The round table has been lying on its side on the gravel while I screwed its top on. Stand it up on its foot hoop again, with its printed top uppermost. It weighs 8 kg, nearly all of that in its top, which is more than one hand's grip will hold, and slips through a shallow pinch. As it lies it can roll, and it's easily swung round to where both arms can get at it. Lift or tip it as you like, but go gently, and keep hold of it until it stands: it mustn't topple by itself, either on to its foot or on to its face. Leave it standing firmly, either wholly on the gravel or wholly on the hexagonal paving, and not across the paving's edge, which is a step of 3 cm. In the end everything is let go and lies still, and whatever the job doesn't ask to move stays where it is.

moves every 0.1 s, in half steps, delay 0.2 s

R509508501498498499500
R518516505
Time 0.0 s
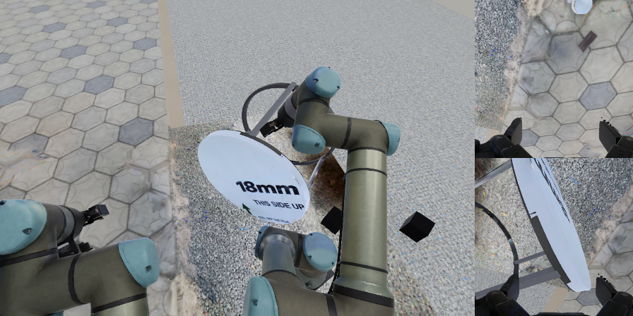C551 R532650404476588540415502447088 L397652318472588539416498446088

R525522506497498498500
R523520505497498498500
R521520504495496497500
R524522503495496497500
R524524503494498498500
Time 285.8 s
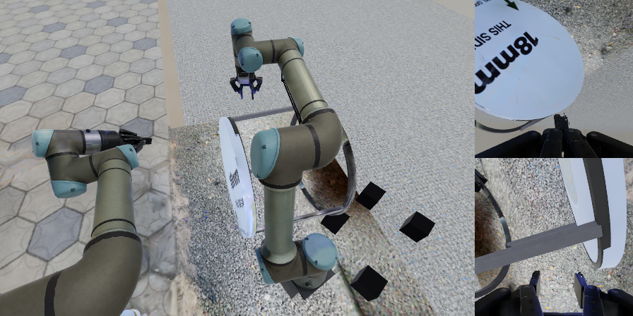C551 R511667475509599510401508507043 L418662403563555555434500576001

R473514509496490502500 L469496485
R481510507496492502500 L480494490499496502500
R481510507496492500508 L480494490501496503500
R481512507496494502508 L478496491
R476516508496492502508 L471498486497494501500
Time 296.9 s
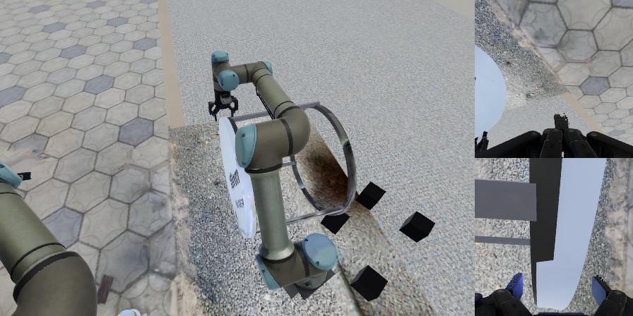C551 R484705479501599489404498472075 L336655359521570568404500529001

R500506496
R500506496
R502502497
R502502497
R502502497
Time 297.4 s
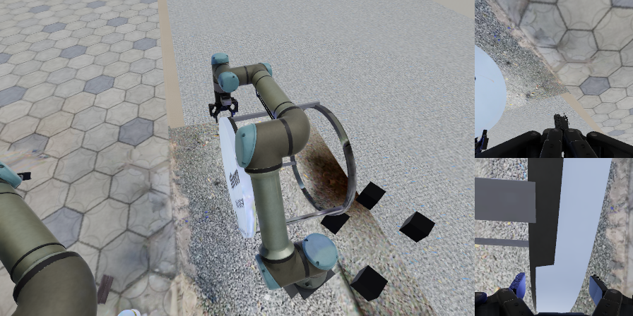C551 R484707478501599488404498472075 L336655359521570568404500529001

R501502498
hold
R501500498
R501500498
R501502498
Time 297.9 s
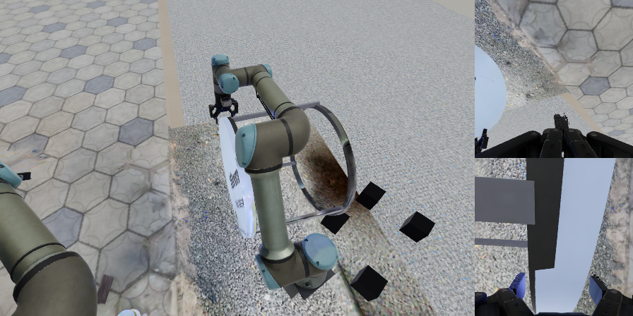C551 R484708478501599488404498472075 L336655359521570568404500529001

R501502498
R501502498
R501502498
R501502498
hold
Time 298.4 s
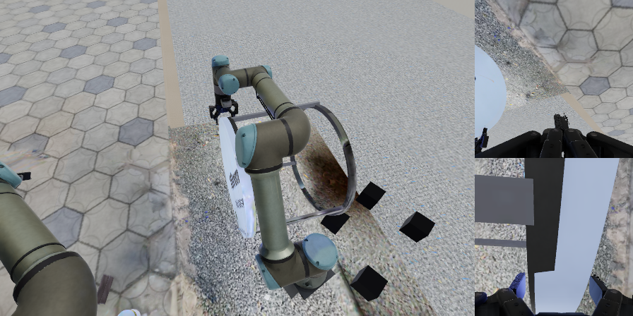C551 R484709478501599488404498472075 L336655359521570568404500529001

hold
hold
hold
hold
hold
hold
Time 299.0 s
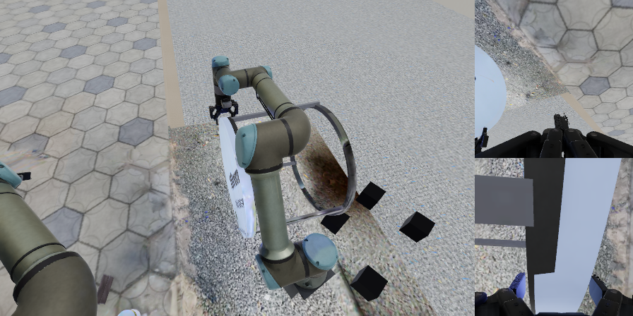C551 R484709477501599489404498472075 L336655359521570568404500529001

hold
R496500500
R492500497
R488500497
R486500496
R488500497
R490502496
R491502499
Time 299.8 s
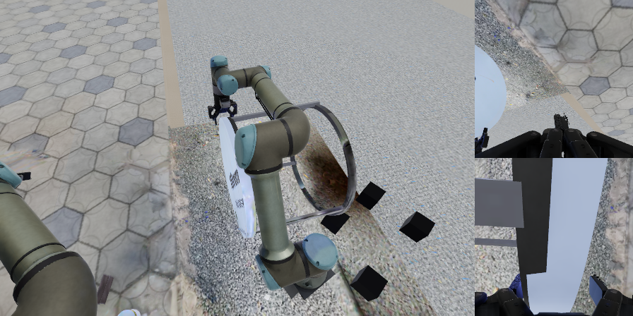C551 R482708477501599489404498472075 L336655359521570568404500529001

R491504499
R494504498
R494504498
R494504498
R492504497
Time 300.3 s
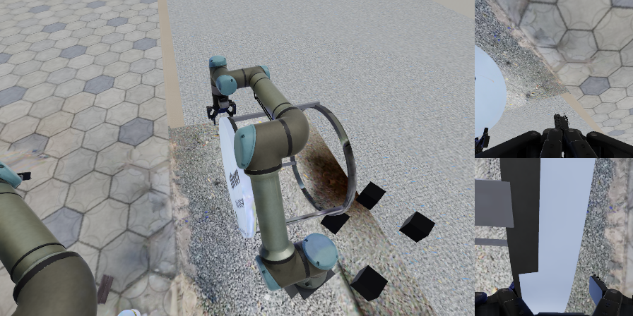C551 R481708477501599489404498472075 L336655359521570568404500529001

R490504496500496500500
R489504495
R487504494499492502500
R485504493499494502500
R481504493497490501500
R479504492498490499500
R479502492498488499500
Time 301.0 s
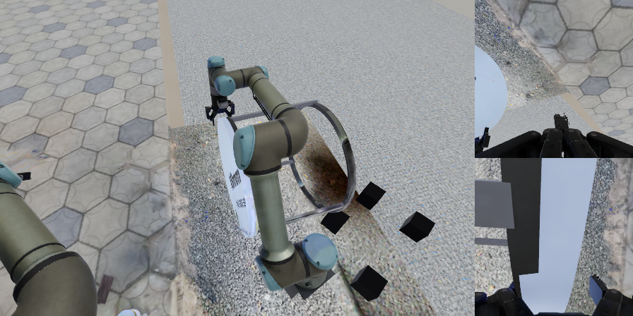C551 R479708476501599489405498468075 L336655359521570568404500529001

R479502489500490500500
R476502490499488502500
R476504490499488502500
R477504488500488500500
R477504488500488500500
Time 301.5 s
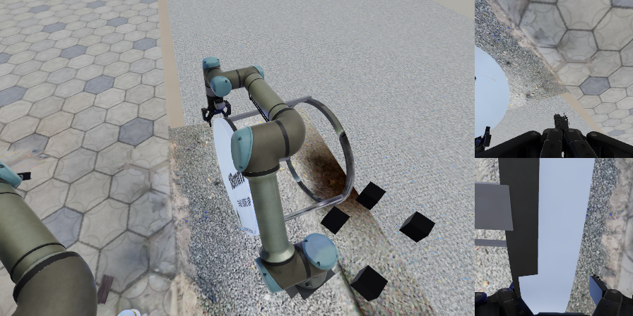C551 R475708474502599489408498460075 L336655359521570568404500529001

R477504488500488500500
R477502488499486502500
R476502485500488500500
R478502486500488500500
R478502486498488499500
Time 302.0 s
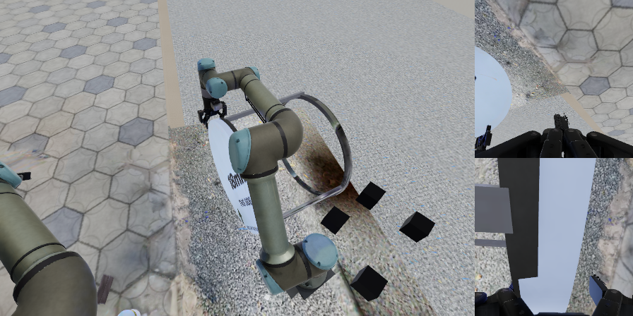C551 R470709471503599490413498451075 L336655359521570568404500529001

R480502487497486501500
R478502486499488502500
R481504485500488500500
R477502483500488500500
R480500483500488500500
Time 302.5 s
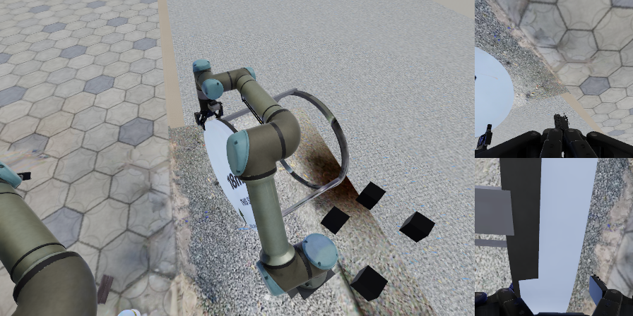C551 R467709469504599490417498444075 L336654359521570568404500529001

R486500489499492502500
R488500490500492500500
R488500490500492500500
R486500489500492500500
R488500490499492502500
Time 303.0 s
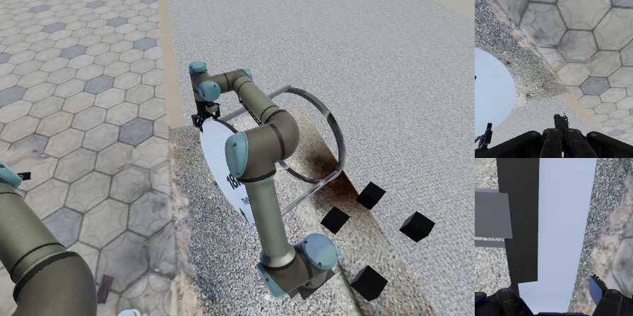C551 R464709466505599490422498437075 L336654359521570568404500529001

R488500490497494501500
R486500489500494500500
R488502490500494500500
R491504492500494500500
R491502492
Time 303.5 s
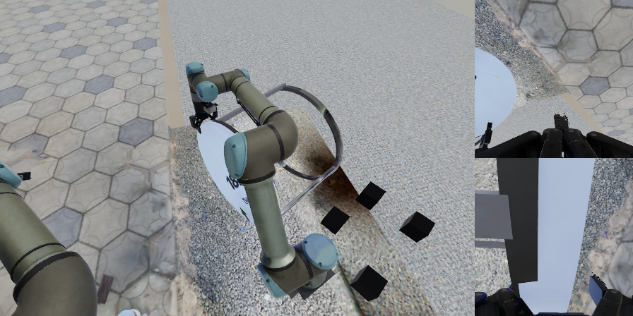C551 R462709465506599491425498434075 L336654359521570568404500529001

R490502489497496501500
R491502492500494500500
R493502493
R493502493
R493500493499498502500
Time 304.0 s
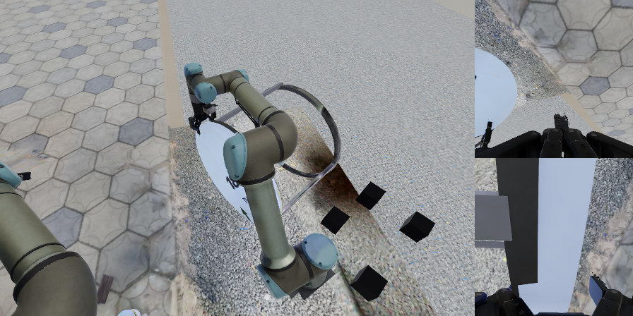C551 R461709464506599491427498431075 L336654359521570568404500529001

R493500493499496502500
R493500493
R493500493
R493500493498496499500
R493500493
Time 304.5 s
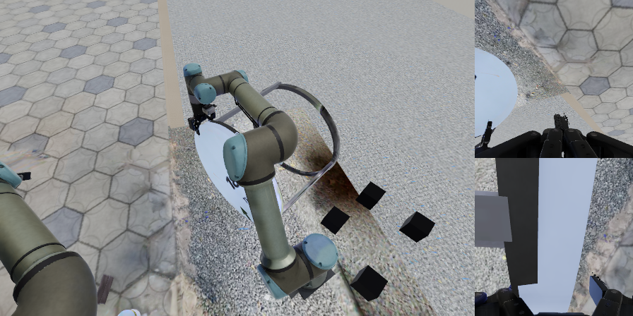C551 R460709463506599491428498430075 L336654359521570568404500529001

R493500493
R494504494500498500500
R496504495
R494504494500496500500
R494500494
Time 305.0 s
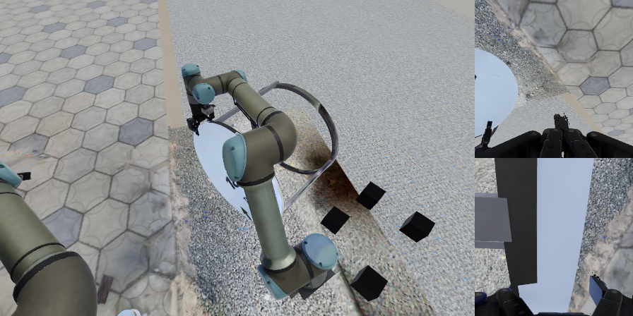C551 R459709462506599491430498429075 L336654359521570568404500529001

R495500497
R497500498
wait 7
R497502498
R495500497499498502500
R490500494499494502500
R488500493500492500500
R485498490500490500500
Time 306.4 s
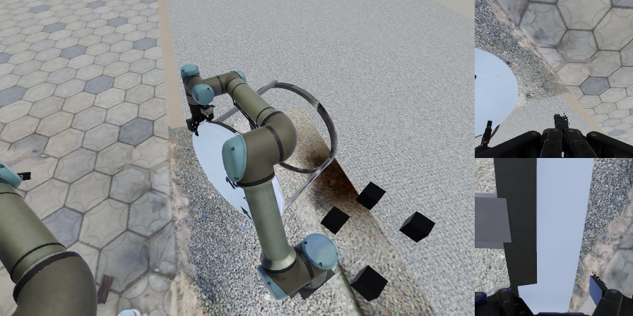C551 R458708461506599491432497427075 L336654359521570568404500529001

R483498489500490500500
R479500484500486500500
R477500481500486500500
R478500479500484500500
R480500480500484500500
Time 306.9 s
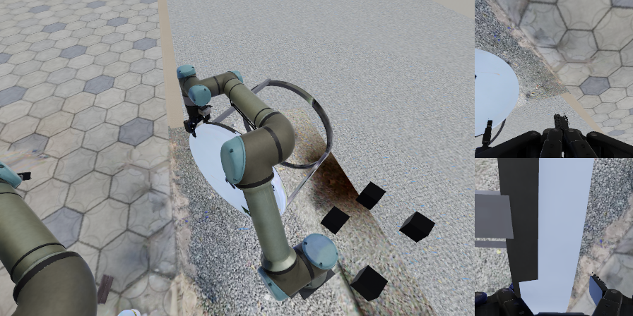C551 R454708458507599491439498421075 L336654359521570568404500529001

R482500477500484500500
R482500477500484500500
R484500476500484500500
R484500476500484500500
R485498474500484500500
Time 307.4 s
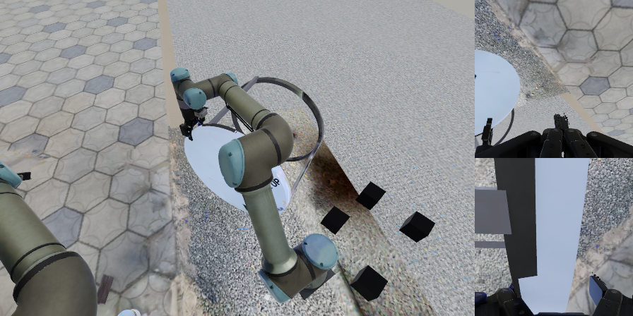C551 R450708454508599492449497414075 L336654359521570568404500529001

R485498474500484500500
R485500474500484500500
R485500474500484500500
R487500473500484500500
R488500471500484500500
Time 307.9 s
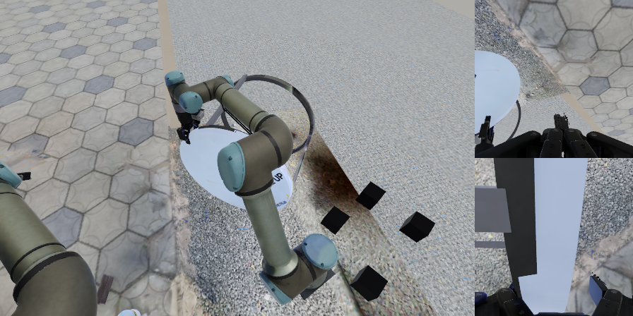C551 R447708448509599493460497408075 L336654359521570568404500529001

R489500472500484500500
R489500472500484500500
R491500473500484500500
R491500473500484500500
R492500471500484500500
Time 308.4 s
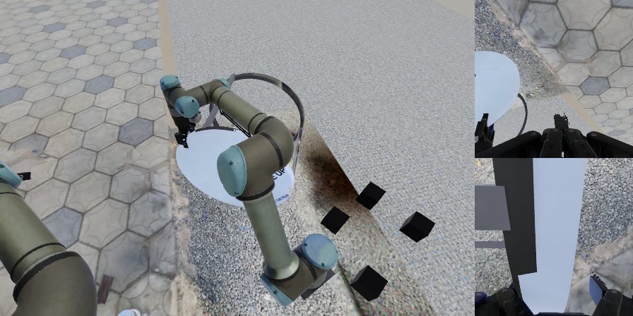C551 R444708442510599494472497404075 L336654359521570568404500529001

R492500471500484500500
R493500470500484500500
R492500471500484500500
R493498470500484500500
R495498471499484502500
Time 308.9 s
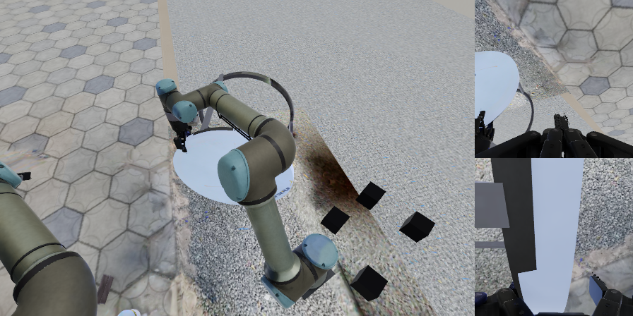C551 R442708436510599496484497401075 L336654359521570568404500529001

R497498472499484502500
R497500472500486500500
R497500479500490500500
R499500483500490500500
R501500484500490500500
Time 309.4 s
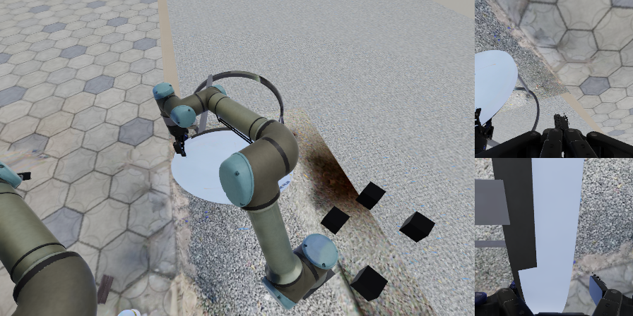C551 R441708430510599497495497400075 L336654359521570568404500529001

R500500481500490500500
R498500480500492500500
R499500483500492500500
R499500483500492500500
R500500486500492500500
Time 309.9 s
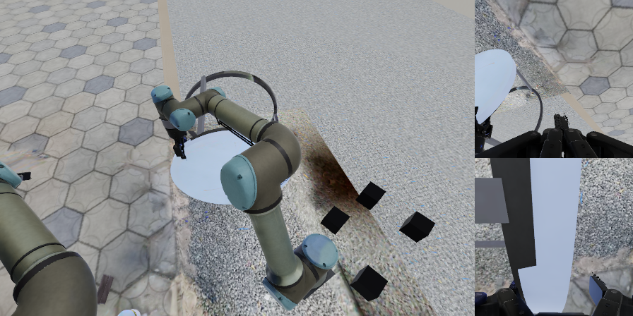C551 R441708426510599497502497400075 L336654359521570568404500529001

R501500487500492500500
R501500487500494500500
R500500488500494500500
R501500491
R501500491500496500500
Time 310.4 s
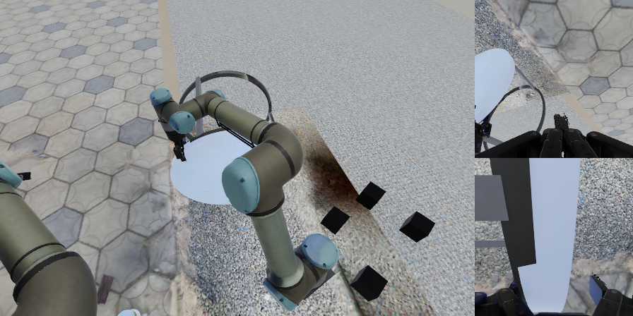C551 R441708424510599498508497400075 L336654359521570568404500529001

R501500491500496500500
R501500491
R503500492500496500500
R503500492
R503500492500496500500
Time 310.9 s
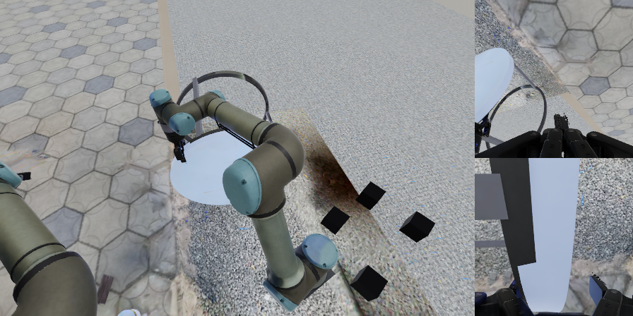C551 R441708422510599498511497401075 L336654359521570568404500529001

R502500494
R502500494500496500500
R502500494
R500500493500496500500
R500500493
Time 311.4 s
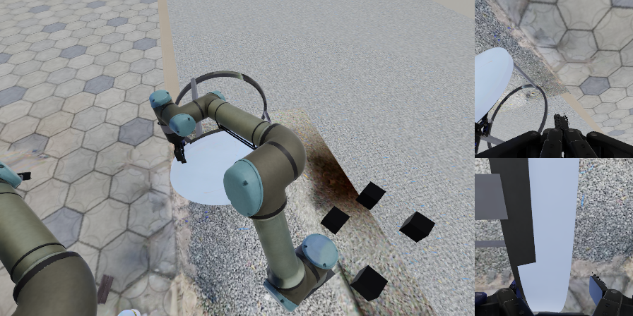C551 R441708421510599499513497401075 L336655359521570568404500529001

R502500494
R502500494500498500500
R502500494
R502502494
hold
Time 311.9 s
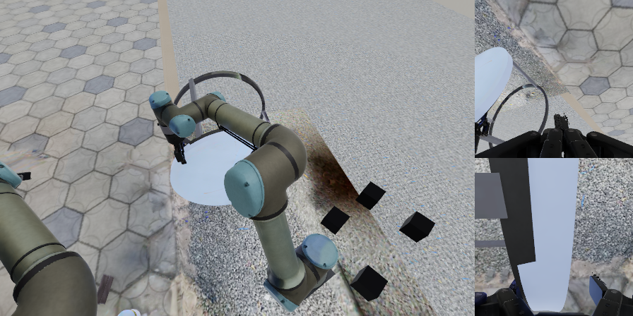C551 R441708420510599499515497401075 L336655359521570568404500529001

hold
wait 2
R502486501500498500506
R502470504500498500506
R503440507500498500506
R505424510
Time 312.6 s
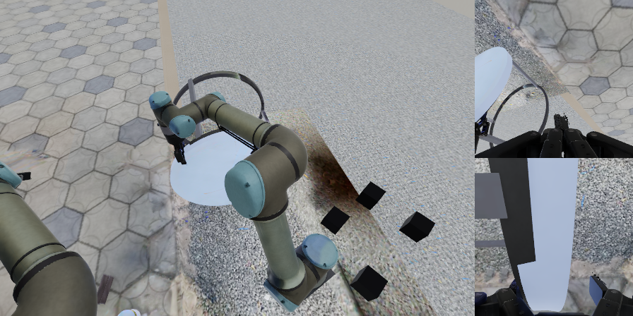C551 R441706420510599499516497401081 L336655359521570568404500529001

R514398516501498503500
R523386519
R542380524500496507500
R554386522499494509500
R579404524499492513500
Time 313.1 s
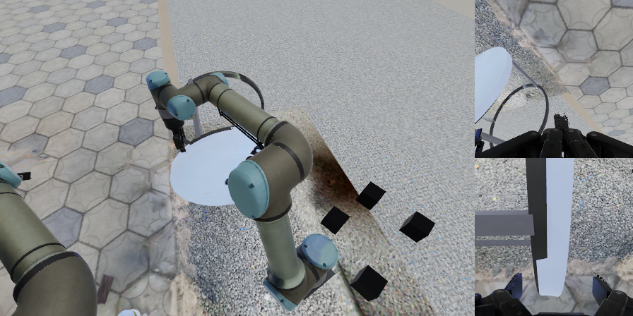C551 R446682423508600499518497402081 L336655359521570568404500529001

R593418525498494515500
R579454521498496511500
R553476514498498506500
R533494507500498504500
R535492508
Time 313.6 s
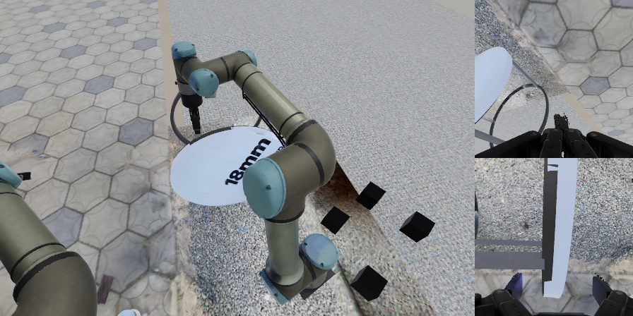C551 R460668427500600498522498403081 L336655359521570568404500529001

R532492509500500504500
R532492509500500504500
R532494509
R531494508500500504500
R530494509500500504500
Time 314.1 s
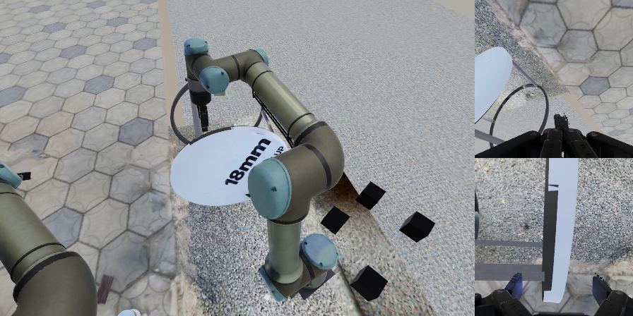C551 R467667429496600497523498403081 L336655359521570568404500529001

R532496509498500506500
R534496510
R535498508498500503500
R533496507500500504500
R535498508
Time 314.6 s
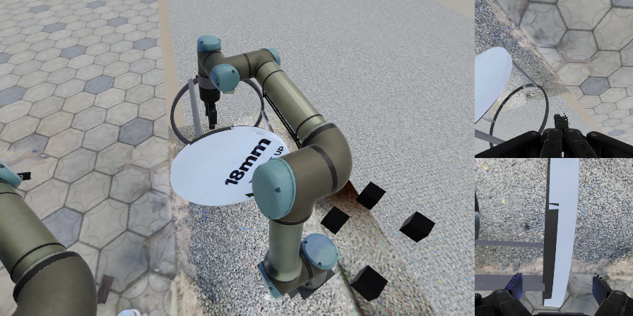C551 R474665431492600496523498403081 L336655359521570568404500529001

R532496509500500504500
R531498508
R531498508498500506500
R533500507
R534500510498500506500
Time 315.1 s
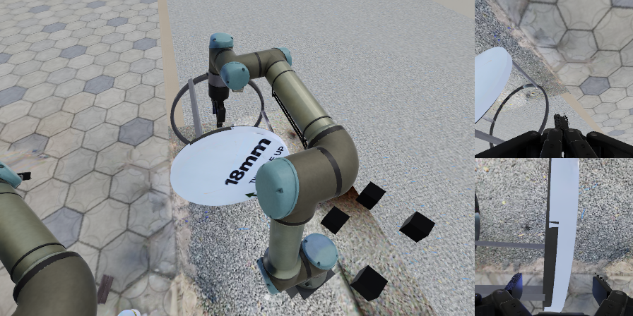C551 R482665432488599495524498403081 L336655359521570568404500529001

R533500507
R535500508498500503500
R535500508500502504500
R535500508498502506500
R531500508
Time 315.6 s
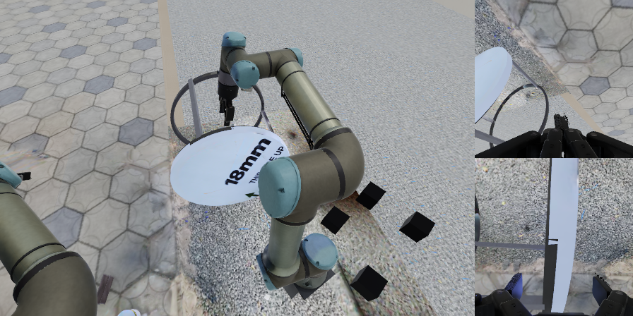C551 R488665434485599494524498403081 L336655359521570568404500529001

R531500508498500503500
R531502508498500503500
R535502508498500506500
R533504507
R535504508500500504500
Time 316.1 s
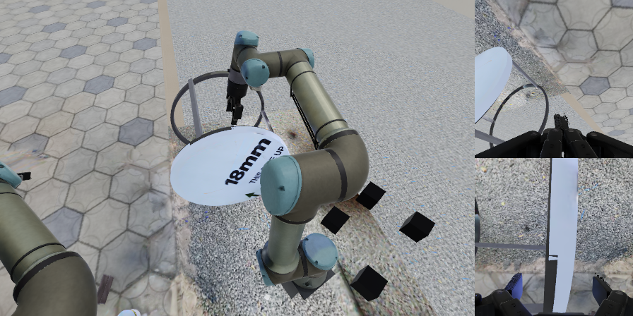C551 R495665436481598493524498403081 L336655359521570568404500529001

R533504507500500504500
R535502508
R532502506498500503500
R531504508498500503500
R531506508498500506500
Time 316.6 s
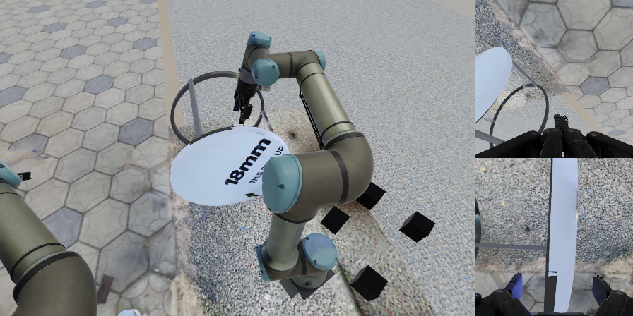C551 R503665438478597492524498403081 L336655359521570568404500529001

R533508507498502506500
R533506507498502506500
R533506507
R533506507500500504500
R533508507498500506500
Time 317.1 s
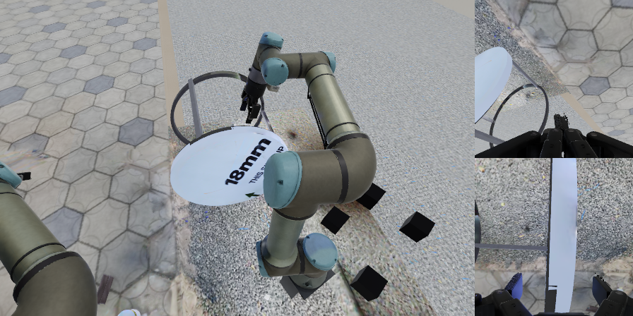C551 R509666439474596492523498403081 L336655359521570568404500529001

R532506506498500506500
R529508506498500506500
R532510506
R532512506498500506500
R532510506
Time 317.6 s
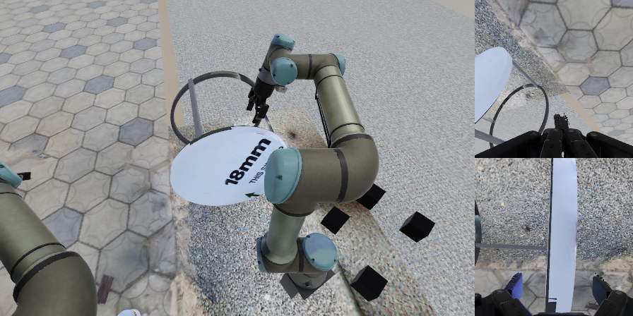C551 R516668441469595491524498403081 L336655359521570568404500529001

R532510506498500506500
R533512507497500505500
R533514507496500507500
R529512506
R528512508500502504500
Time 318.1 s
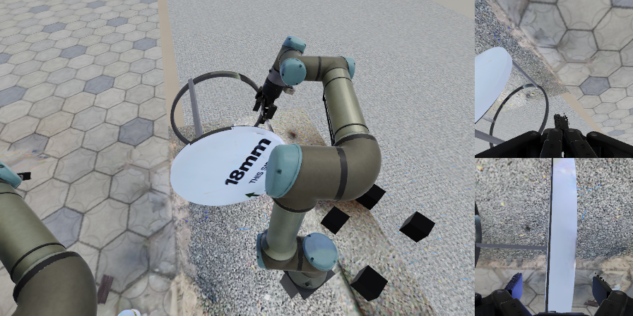C551 R522670442465593489524498403081 L336655359521570568404500529001

R529514506498502506500
R531518508498502506500
R531516508498500506500
R531518508498500506500
R531516508498500506500
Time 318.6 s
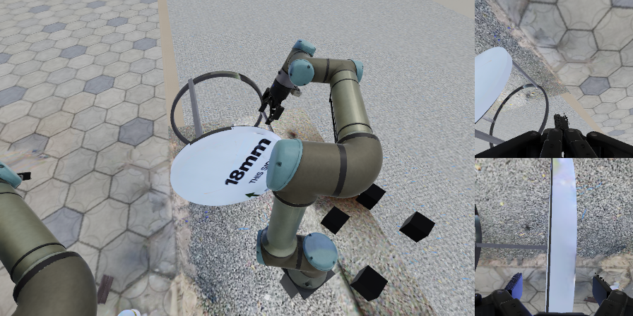C551 R529673444461591489524498403081 L336655359521570568404500529001

R532518506497500505500
R527516505497500505500
R527518505498500506500
R527518505498500506500
R530522505497500508500
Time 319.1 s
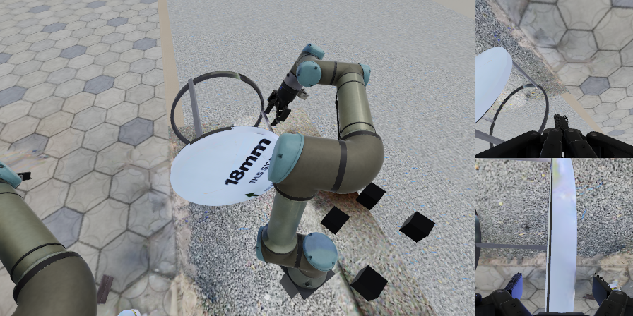C551 R535675445457589488524498403081 L336655359521570568404500529001

R529522506496500507500
R529520506498502506500
R529520506498502506500
R529520506498500506500
R526518504498500506500
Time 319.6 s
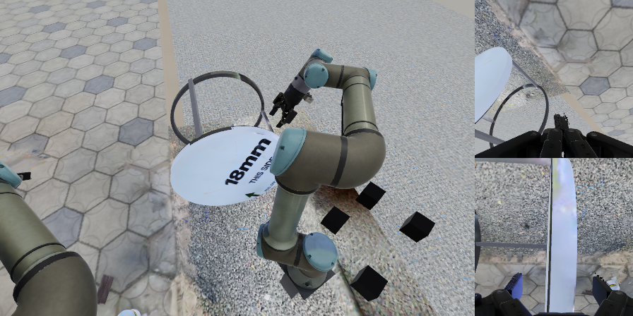C551 R541679447452587487523499403081 L336655359521570568404500529001

R526520504497500505500
R526520504498502506500
R527524505498500506500
R527522505498500506500
R527524505497500508500
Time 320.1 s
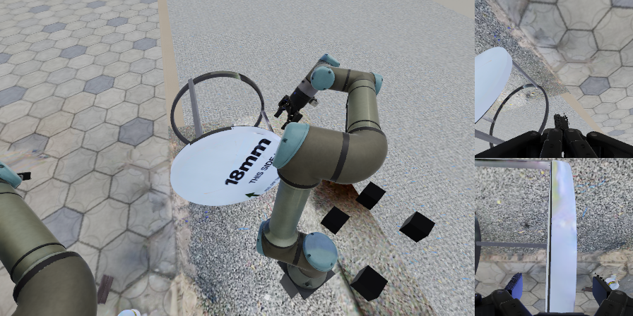C551 R547684448448584486524499403081 L336655359521570568404500529001

R527524505496500507500
R526522507498500506500
R525522506497500505500
R523520505498500506500
R524524503498500506500
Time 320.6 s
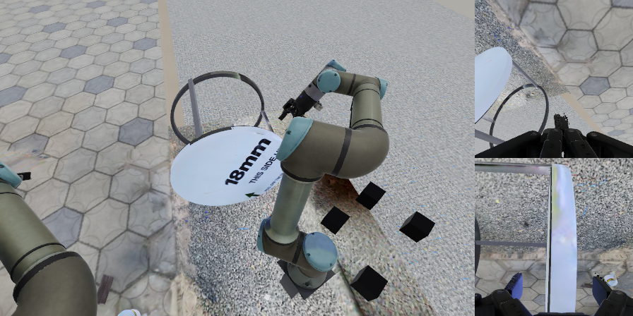C551 R552688449444582485524498403081 L336655359521570568404500529001

R526524504498500506500
R526526504498502506500
R525526506497502508500
R525524506498500506500
R524526503497500508500
